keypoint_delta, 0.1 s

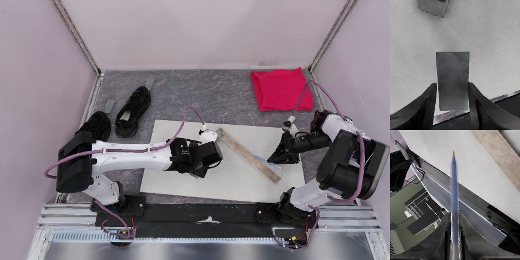R 258 735 292, -77 64 3, 61 75 -26, 9. L -8 758 278, 21 87 45, 90 1 -43, 37. Camera 851, -2 87 50, 100 3 0

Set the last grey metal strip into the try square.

R500500500505507498495493502 L545491563511498483547499489
